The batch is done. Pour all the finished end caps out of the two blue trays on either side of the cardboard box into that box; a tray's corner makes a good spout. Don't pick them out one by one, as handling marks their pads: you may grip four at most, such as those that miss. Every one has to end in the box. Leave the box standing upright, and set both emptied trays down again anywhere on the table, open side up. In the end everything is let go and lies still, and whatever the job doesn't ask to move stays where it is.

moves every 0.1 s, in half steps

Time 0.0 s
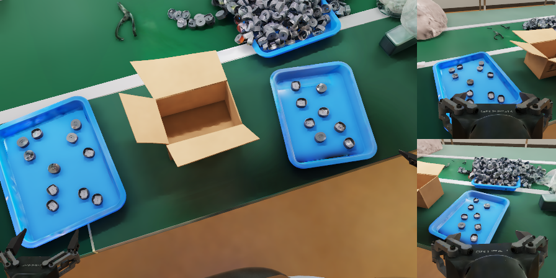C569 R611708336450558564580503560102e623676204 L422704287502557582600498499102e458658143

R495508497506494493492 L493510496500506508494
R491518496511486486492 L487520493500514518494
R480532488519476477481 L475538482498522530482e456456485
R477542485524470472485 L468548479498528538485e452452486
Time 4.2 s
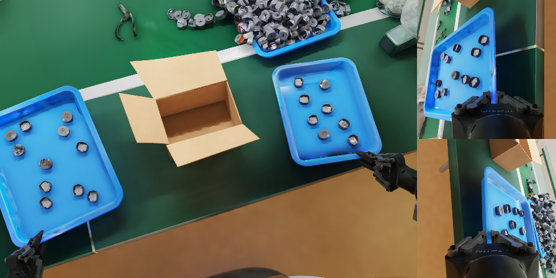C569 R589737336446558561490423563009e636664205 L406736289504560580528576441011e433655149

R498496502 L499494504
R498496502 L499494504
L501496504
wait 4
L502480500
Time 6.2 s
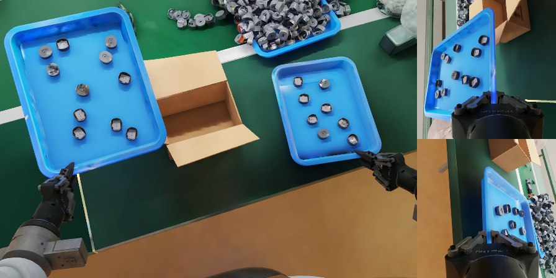C569 R589736336446557561490423563009e636664205 L431698317504556583510582444011e413655165

L557494600504510509490
L542510603502508509490
L533520605502506511490
L518526600502506511490
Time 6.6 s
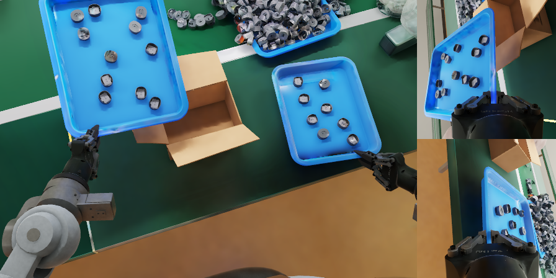C569 R589736336446557561490423563009e636664205 L442699341506553584500584446011e402665193

L511530592503506507490
L500530569503502507490e526552559
L493526552501500504490e522538539
L497516526
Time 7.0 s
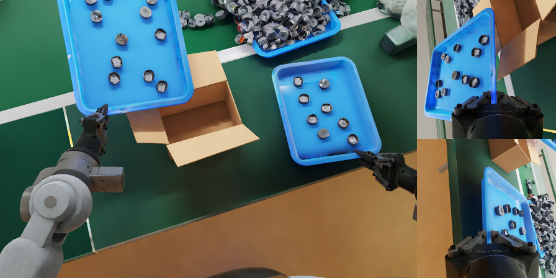C569 R589736336446557561490423563009e636664205 L444703353506552585496585448011e405673205

L494506509
hold
hold
hold
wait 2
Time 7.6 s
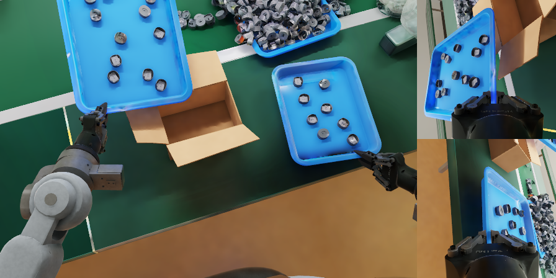C569 R589736336446557561490423563009e636664205 L443704354506552585496585448011e405674206

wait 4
L501484515518514520490
L504468529537526538490
L510476522539526539490
L509490514534524532490
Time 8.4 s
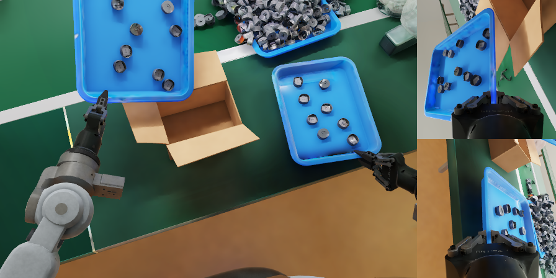C569 R589736336446557561490423563009e636664205 L445697359510531594468591473011e403671203

L505502505517514516490
L496508501503502505490
hold
hold
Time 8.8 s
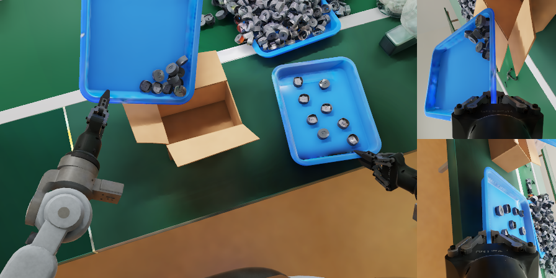C569 R589736336446557561490423563009e636664205 L445698359512528595463590478011e403670202

hold
hold
hold
hold
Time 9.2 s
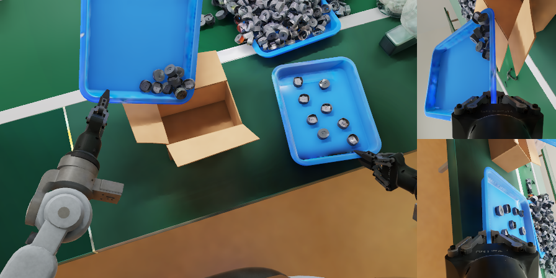C569 R589736336446557561490423563009e636664205 L445698359512528595463590478011e403670202

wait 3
L511492504511508508490
L522482511521518519490
L539474518524530532490
L547466528526534542490
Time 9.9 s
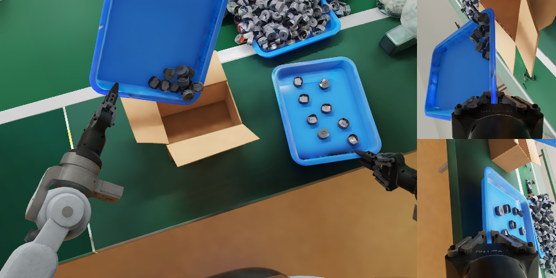C569 R589736336446557561490423563009e636664205 L451694362522518596450586495011e402669204

L551466521528530541490
L551472509527526536490
L544490487525514528490
L532494474526504520490
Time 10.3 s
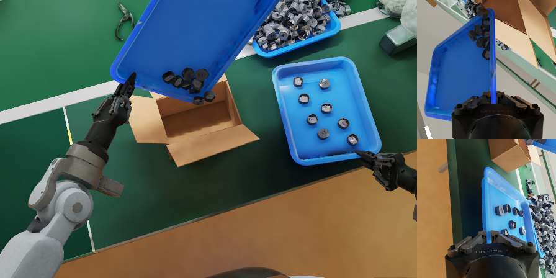C569 R589736336446557561490423563009e636664205 L462686363535503593429566525011e401669208

L527506467523500515490
L521506468522500513490
L514506472522500513490
L514510474520500512490
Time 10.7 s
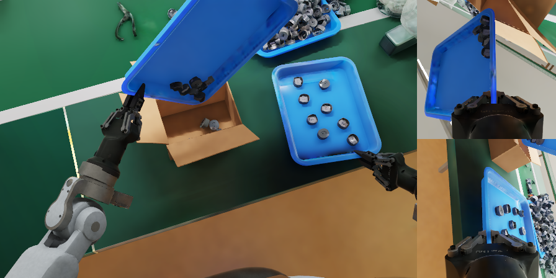C569 R589736336446557561490423563009e636664205 L467685357536490593423553536011e403672205

L514512474518500512490
L514512472518500512490e529526479
L514514472520498512490e538534475
L510514471520498510490
